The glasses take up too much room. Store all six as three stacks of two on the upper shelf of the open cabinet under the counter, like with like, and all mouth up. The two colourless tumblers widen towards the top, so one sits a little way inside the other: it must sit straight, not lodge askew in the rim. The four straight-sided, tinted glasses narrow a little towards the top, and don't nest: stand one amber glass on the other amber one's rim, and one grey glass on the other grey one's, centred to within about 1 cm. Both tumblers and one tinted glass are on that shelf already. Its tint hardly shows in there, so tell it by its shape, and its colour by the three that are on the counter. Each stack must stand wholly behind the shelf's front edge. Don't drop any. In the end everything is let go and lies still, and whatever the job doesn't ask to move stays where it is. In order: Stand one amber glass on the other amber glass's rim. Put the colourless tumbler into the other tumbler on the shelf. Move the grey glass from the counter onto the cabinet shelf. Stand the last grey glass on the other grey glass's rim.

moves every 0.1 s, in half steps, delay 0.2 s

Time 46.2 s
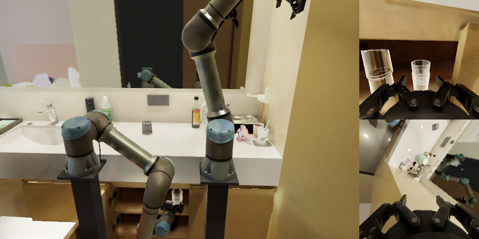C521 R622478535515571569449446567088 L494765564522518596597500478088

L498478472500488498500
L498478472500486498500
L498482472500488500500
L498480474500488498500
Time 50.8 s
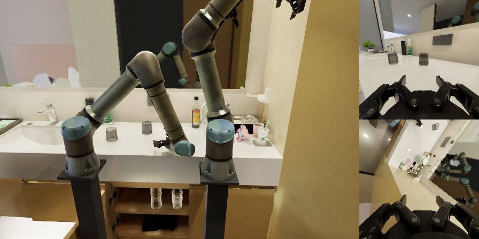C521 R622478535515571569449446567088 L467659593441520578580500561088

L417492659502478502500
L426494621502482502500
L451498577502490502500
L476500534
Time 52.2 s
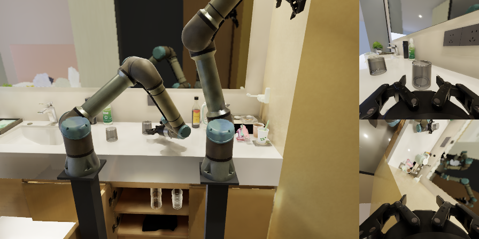C521 R622478535515571569449446567088 L448659630428517568569500573088

L480508523
L479508521
L479506519
L479506519
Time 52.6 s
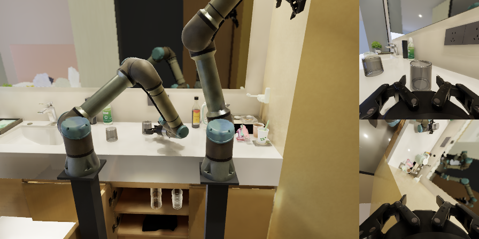C521 R622478535515571569449446567088 L445660634428517568569499573088

L479506519
L479508519
L487506513
L487504511
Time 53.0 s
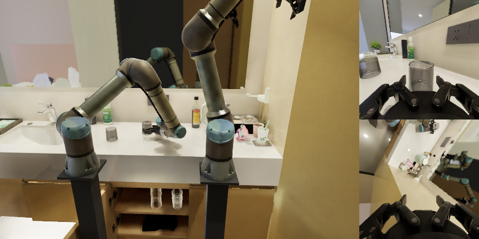C521 R622478535515571569449446567088 L441661637428517568569499573088

L487504511
L485504513
L491504507498500502462
L498502502498500502462
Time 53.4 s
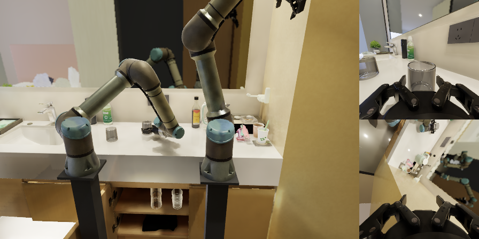C521 R622478535515571569449446567088 L438662640428517568569499573088

L500500500500500500463
L500502500500500500476
L500502500500500500476
L500502500500500500476
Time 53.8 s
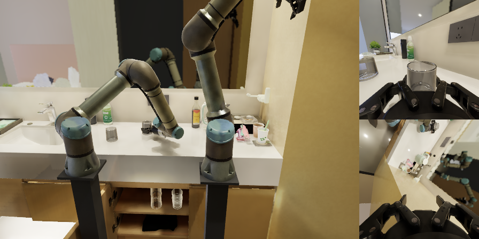C521 R622478535515571569449446567088 L438662640428517568569500573075

L502490496
L504480496
L506470494
L508466497
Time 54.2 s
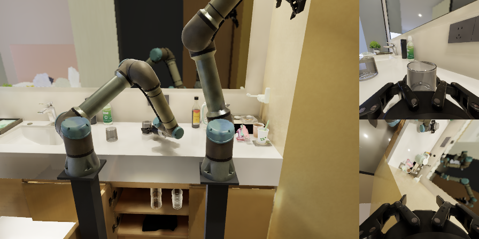C521 R622478535515571569449446567088 L438661640428517568569500573075

L508466495
L508466495
L506478496
L504488498
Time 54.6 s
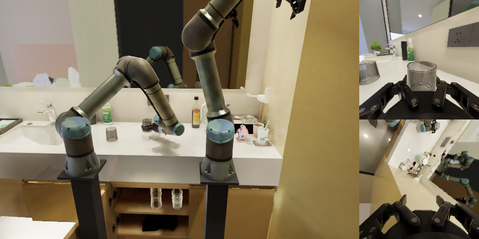C521 R622478535515571569449446567088 L439656639428517567569500573075

hold
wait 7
L509500489
L535502460498504498490
L570504419496508496490
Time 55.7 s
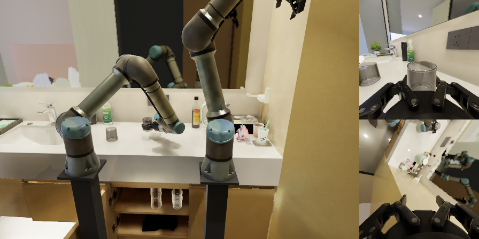C521 R622478535515571569449446567088 L440654639428517568569500573075

L597506372492514495490
L610504333492516495490
L608500301492520495490
L593492280494520496490
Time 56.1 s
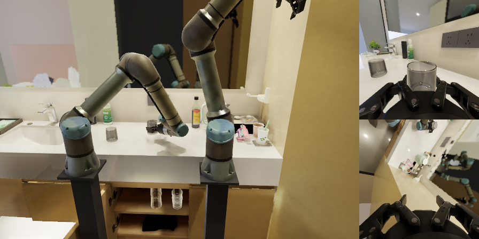C521 R622478535515571569449446567088 L455655619434522572574501568075

L568484270496520500490
L539476272500518502490
L512468286504518502490
L491462309506516502490
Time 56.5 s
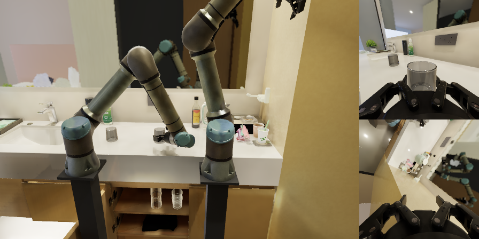C521 R622478535515571569449446567088 L468652578443524579581502558075

L477460340508514503490
L470464374510512503490
L472470408508510501490
L480480446506506500490
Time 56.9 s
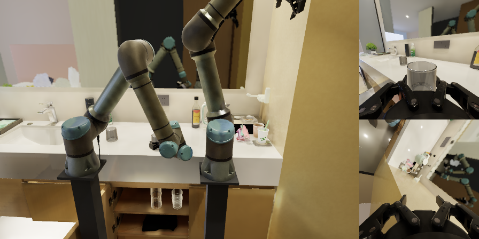C521 R622478535515571569449446567088 L465646547450519585586501550075

L492492477
L498498496
hold
hold
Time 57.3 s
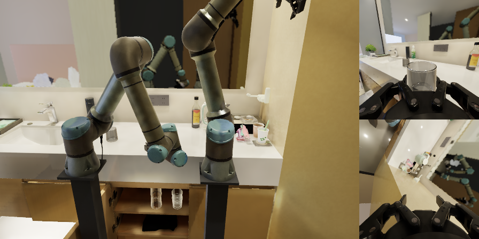C521 R622478535515571569449446567088 L463643541453517586588500548075

hold
L502508500
L510526497
L520552495500502500490
L531582492
L535610492500504500490
L535638490500504502490
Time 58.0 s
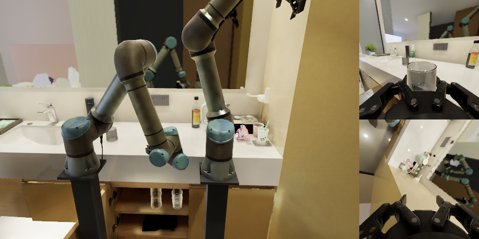C521 R622478535515571569449446567088 L466651540453517587588499548075

L528660494500506502490
L518682495500506502490
L504698500500506500490
L486712505500506500490
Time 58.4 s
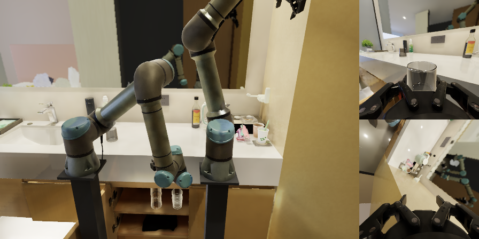C521 R622478535515571569449446567088 L471678539456517588589500545075

L465718514500508500490
L445718520500508502490
L426712527500508502490
L409702534
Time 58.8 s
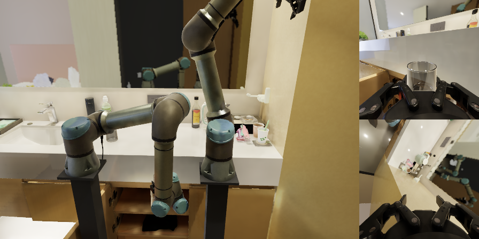C521 R622478535515571569449446567088 L467716540459517590591500541075

L395686539500506500490
L387666540
L385642542500506500490
L393618539
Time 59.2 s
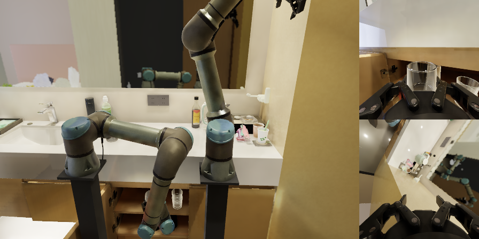C521 R622478535515571569449446567088 L449750547462518591592500538075

L407590536500506502490
L428564527
L455538519
L479516509
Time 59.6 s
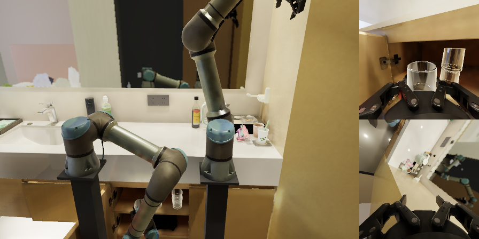C521 R622478535515571569449446567088 L432768553465518592593500536075

L494504504
hold
hold
hold
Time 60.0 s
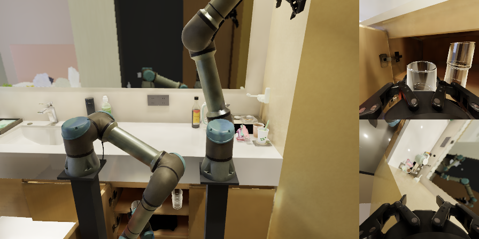C521 R622478535515571569449446567088 L430770554465518592593500535075

L495502512
L491504521
L488506529
L490508529
L490508529
L490508529
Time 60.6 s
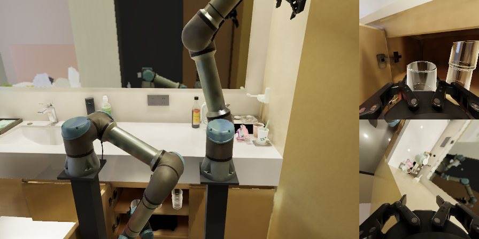C521 R622478535515571569449446567088 L428771558465517592593501535075

L488506529
L490506529
L490506529
L490508531
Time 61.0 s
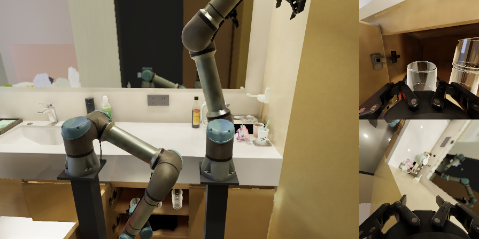C521 R622478535515571569449446567088 L426772563465517592593501535075

L488508531
L490506529
L490506527
L490506527
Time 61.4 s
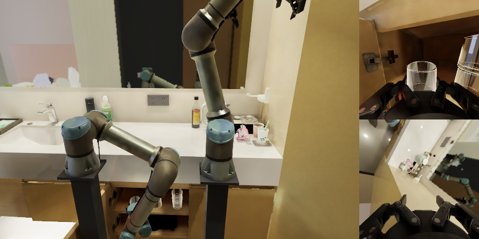C521 R622478535515571569449446567088 L424774569465517592593501535075

L490508529
L490506529
L490506529
L488506529
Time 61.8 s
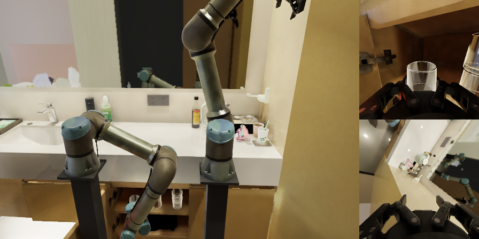C521 R622478535515571569449446567088 L422775574465517592593501535075

L490506529
L490506529
L490506529
L490506529
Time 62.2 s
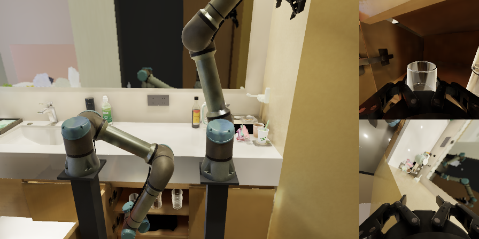C521 R622478535515571569449446567088 L420775579465517592593501535075

L490508525
L493510520
L495512510
L500512504
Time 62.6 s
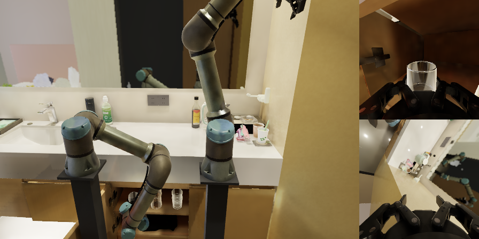C521 R622478535515571569449446567088 L418777584465517592593501535075

L502508500500500498514
L502504500500500498513
L500500500500500500513
L500500500500500500509
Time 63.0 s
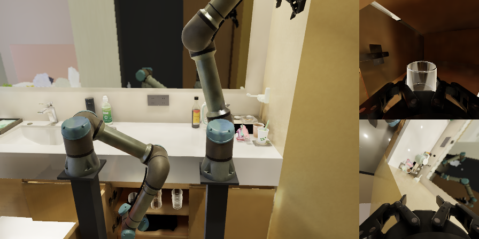C521 R622478535515571569449446567088 L418778585465518592593500535078

hold
hold
L505500490
L507500478
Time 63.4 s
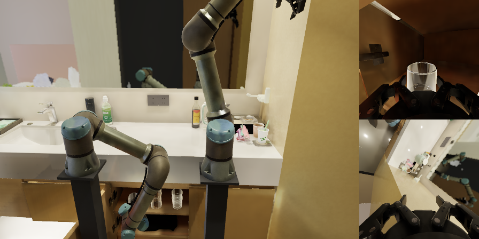C521 R622478535515571569449446567088 L418778585465518592593500535088

L514500471
L516500471
L516500471
L516500469
